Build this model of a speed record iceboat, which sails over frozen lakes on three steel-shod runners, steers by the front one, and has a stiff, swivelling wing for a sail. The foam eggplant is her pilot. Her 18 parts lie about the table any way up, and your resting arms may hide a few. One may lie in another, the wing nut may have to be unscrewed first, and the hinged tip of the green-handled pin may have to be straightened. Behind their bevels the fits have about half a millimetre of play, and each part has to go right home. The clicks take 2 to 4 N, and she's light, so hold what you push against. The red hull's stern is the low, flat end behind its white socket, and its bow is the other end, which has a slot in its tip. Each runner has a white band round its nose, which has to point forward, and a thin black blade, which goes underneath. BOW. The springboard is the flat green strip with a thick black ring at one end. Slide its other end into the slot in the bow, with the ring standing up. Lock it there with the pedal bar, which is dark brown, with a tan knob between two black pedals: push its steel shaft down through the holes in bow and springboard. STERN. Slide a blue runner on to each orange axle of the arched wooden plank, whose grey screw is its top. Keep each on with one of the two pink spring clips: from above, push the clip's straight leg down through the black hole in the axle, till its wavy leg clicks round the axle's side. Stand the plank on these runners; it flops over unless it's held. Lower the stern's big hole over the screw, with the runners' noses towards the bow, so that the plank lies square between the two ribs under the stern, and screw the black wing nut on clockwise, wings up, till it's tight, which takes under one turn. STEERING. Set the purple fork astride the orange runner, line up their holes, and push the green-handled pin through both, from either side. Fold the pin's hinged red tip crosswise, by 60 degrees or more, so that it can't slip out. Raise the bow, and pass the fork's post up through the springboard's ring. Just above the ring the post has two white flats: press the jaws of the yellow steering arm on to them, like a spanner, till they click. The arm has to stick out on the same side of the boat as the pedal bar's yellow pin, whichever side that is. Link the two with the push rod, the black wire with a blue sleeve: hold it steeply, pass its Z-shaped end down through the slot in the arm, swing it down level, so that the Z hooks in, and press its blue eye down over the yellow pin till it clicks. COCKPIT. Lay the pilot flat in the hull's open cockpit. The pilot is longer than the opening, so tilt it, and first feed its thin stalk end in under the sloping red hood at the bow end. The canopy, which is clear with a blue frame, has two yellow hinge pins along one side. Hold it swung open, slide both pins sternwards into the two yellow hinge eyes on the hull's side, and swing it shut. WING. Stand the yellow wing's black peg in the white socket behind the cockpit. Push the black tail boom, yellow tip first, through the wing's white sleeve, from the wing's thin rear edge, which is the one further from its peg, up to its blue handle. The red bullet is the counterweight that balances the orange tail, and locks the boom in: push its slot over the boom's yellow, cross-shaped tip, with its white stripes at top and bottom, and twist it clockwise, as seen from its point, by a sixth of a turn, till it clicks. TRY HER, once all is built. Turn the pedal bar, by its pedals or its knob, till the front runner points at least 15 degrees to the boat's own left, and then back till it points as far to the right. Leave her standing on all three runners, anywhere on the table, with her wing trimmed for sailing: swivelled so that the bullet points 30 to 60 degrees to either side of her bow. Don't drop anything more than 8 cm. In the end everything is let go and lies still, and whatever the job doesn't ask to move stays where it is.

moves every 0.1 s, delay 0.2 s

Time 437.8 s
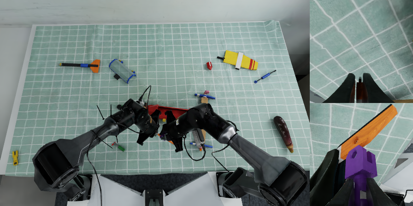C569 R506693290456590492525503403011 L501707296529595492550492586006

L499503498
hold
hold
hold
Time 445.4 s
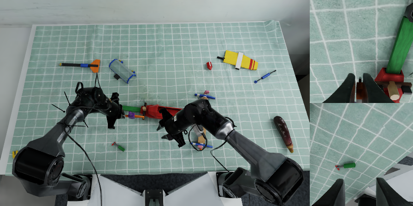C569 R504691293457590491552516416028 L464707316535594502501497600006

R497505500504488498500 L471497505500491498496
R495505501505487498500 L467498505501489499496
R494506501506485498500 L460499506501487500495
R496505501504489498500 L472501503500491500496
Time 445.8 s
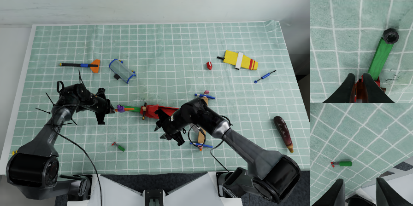C569 R502692293459591491562521424028 L453704320537592509489494599006

R495505502505488498500 L471506500499490502495
R493506502506485498500 L466511498498487505496
R493506502506485498500 L466512498498487506495
R492507501507483498500 L467514497498487507495
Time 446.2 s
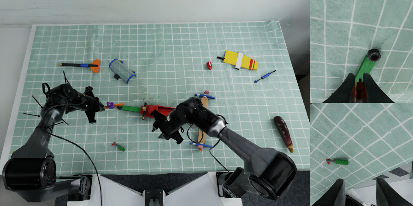C569 R500692293460591490570524433028 L445704322535592514479493597006

R490508501508480498500 L470516496497488507496
R488509501509477499500 L480512495498491505495
R486510501510477499500 L488508496498495503495
R485510501510477499500 L494506496499498502496
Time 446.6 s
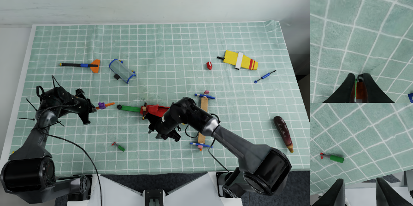C569 R497694293463592489584528453028 L434708322526595517465493594006

R484510502511477499500 L496505497
R484511502511477500500 L496505497
R484511502511476500500 L496504497
R483512501510476500500 L497503497
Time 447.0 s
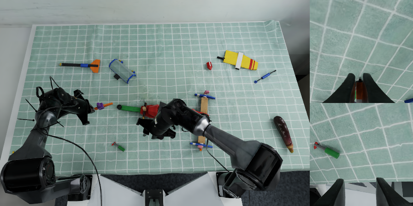C569 R491697292465593489592532479028 L434708321525595517464493593006

R483512501510476500500 L498502498
R482513500510477500500
R482513500510477500500
R482513499510477500500
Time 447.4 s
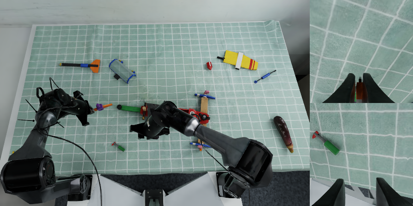C569 R486700291467594489594533507028 L433709321525596516464493593006

R482514498510476500500
R482515498510476500500
R481515498510476500500
R481516497510476500500
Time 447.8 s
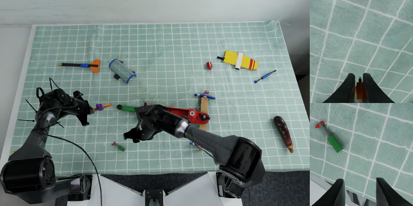C569 R480704289470595489589532533028 L433709321525596516464493593006

R481517496510476501500
R481518495510476501500
R481518495510477501500
R486513498507484501500
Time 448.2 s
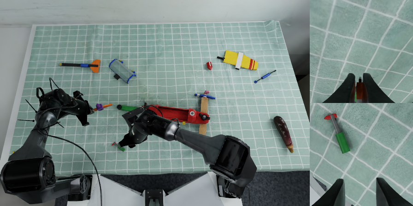C569 R475710287472595489576529558028 L433709321525596516464493593006

R488512499506487500500
R489512499505489500500
R490512500505490500500
R491511500505491501500
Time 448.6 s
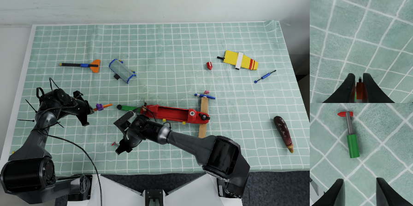C569 R471713285473596490566526570028 L433709321525596516464493593006

R493508501504493501500
R495508502503495501500
R496509502502497500500
R496510501502498500500
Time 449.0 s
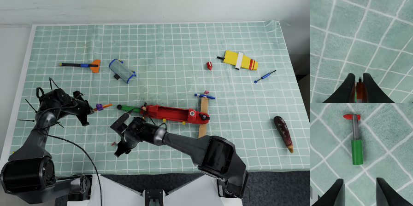C569 R469716284473596490559524577028 L433709321525596516464493593006

R495511501
R496508501
R498506502
R499504502
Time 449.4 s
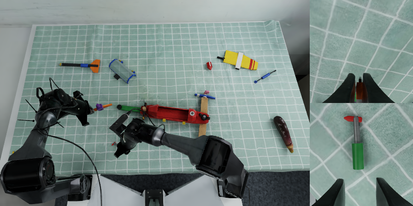C569 R468719284473596491559524577028 L433709321525596516464493593006

R499503502
R499503502
R500503502
R500503502
R500502501
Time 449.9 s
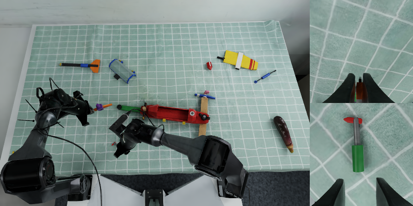C569 R467719284473596491559524577028 L433709321525596516464493593006

hold
hold
hold
R498504499500499498500
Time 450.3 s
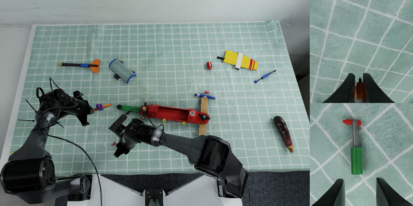C569 R467720284473596492558523578028 L433709321525596516464493593006

R496508498500498497500
R493512498500498495500
R494512498500498494500
R495511497500499494500
R498507498499500496500
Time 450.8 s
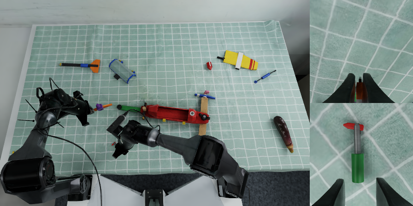C569 R465723284476597492556521580028 L433709321525596516464493593006

R499506498499501497500
R499505498
R499506499
R499505499
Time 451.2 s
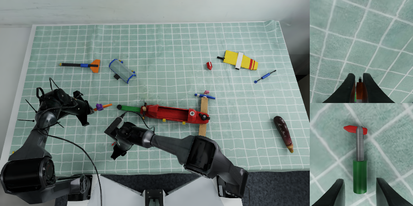C569 R464727283480598492556518581028 L433709321525596516464493593006

R498504499
R497504500
R497502500
R498501501
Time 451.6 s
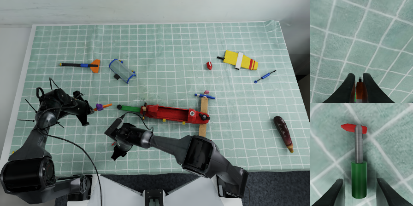C569 R464729283481598491556518581028 L433709321525596516464493593006

hold
hold
hold
R499501500500501500472
R499500500500501500472
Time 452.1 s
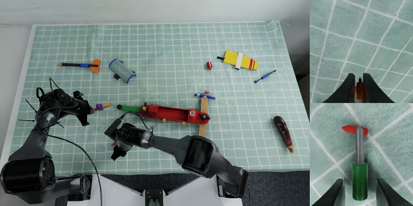C569 R464729283481598491556518581028 L433709321525596516464493593006

R499500500500501500486
R499500500500500500488
R500499500500500500488
R500499500500500500488
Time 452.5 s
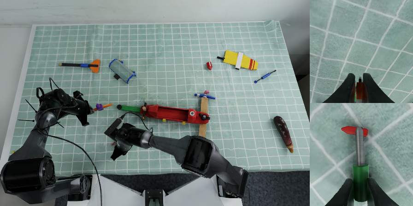C569 R464729283481598492557518580012 L433709321525596516464493593006

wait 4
R500496500
R500492500
R501489500
R502487499
R502488499
R501489499
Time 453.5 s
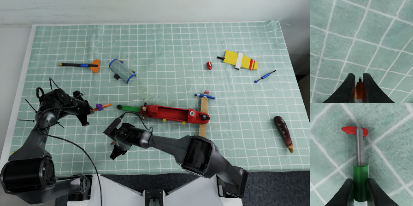C569 R463729283481598492557518580012 L433709321525596516464493593006

R500491499
R500491499
R500491500
R500493500
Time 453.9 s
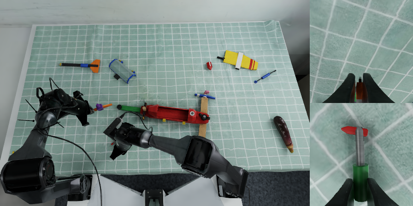C569 R463728283481598492557518580012 L433709321525596516464493593006

R501496500
hold
hold
hold
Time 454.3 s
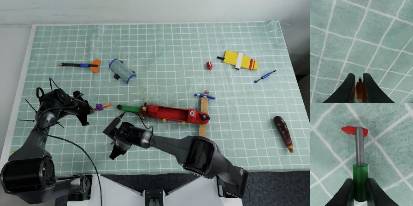C569 R463726283480598492557518580012 L433709321525596516464493593006

hold
R507492507502497500490
R513483515504495501490
R520478522506492501490
R525478529507491501490
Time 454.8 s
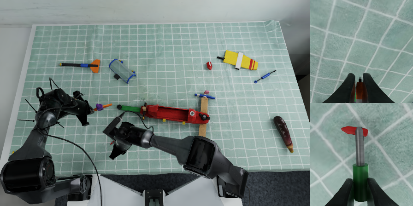C569 R464724284480598493555518581012 L433709321525596516464493593006

R528480531507490500490
R522487522505492499490
R523489521506492499490 L505500498498500500495
R527490522507491499490 L509500495497500501496
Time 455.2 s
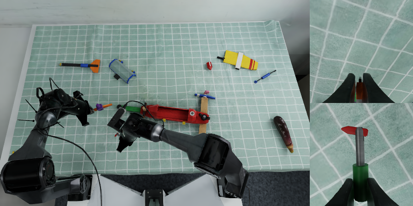C569 R470715292478598497547513587012 L433709321525596516464493593006

R533488526508489499490 L512500493496500501495
R525491521507492499490 L510500495
R526491520507491499490 L519500490497504502495
R530491519508490499490 L529499485497508503496
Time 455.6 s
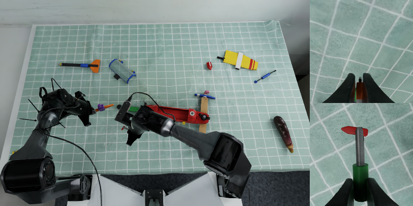C569 R480710300478598503538506592012 L435709320523596515463495593006

R536490522509488498490 L536500481496510504496
R526493517508491499490 L526501484496507503495
R526494511508491499490 L527500483497509503496
R530494505508490499490 L531500481498512503495
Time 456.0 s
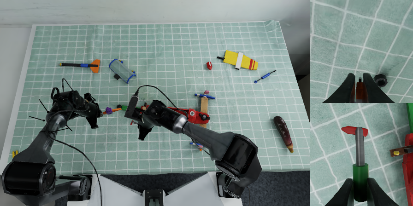C569 R490706305480598508527498596012 L445709316521597510472496596006

R533494503508490498490 L534500479499514503496
R524496499506492499490 L535499477499515502496
R514500495504495500490 L534497477500516502495
R507502493503497500490 L530497479501514502496
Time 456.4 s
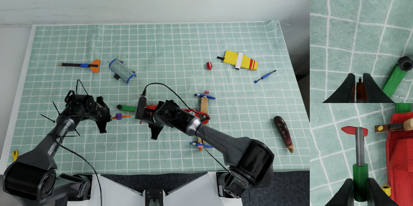C569 R499704305480597513517491598012 L456709310520598507486495599006

R503503496 L526496482501513500495
R500502500 L522495485502511499495
R498502501 L519495488502510498495
R498502501 L516496490502509499496
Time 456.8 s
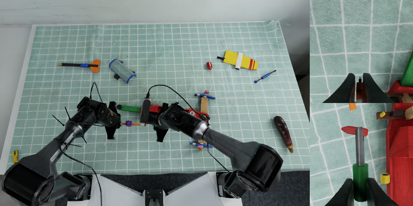C569 R502704304481597514515489598012 L464707305520598506500493600006

R498502501 L513497491501508499496
R498502501 L509498494500506499496
R498502501 L508497497501505498495
L509495498501504497496
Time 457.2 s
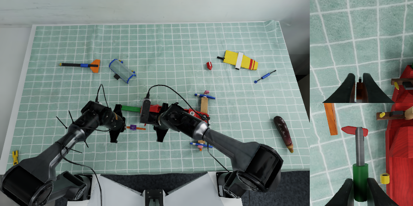C569 R502704304480597515515488598012 L469706302522597506508492599006

L511494498502505497496
L512493498502505496495
L512493499502505496496
L510494500502503497496
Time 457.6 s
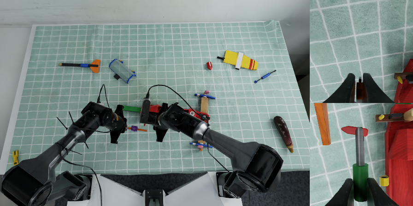C569 R501704304480597515515488598012 L470705301524597506513491599006

L508495501502502498495
L506496502
L505496502
L505496502
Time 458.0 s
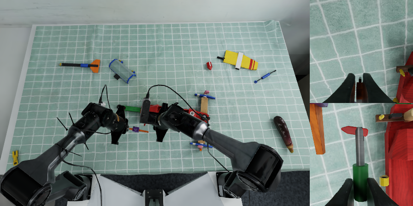C569 R501704304480597515515488598012 L472705300525597506515490598006

L505496502
L504497502
L503498502
L502499501
hold
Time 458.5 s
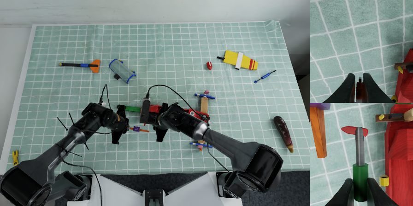C569 R501704304480597515515488598012 L472704301526596507515489598006

hold
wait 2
R497501498
R493502495500501500490
R492502494
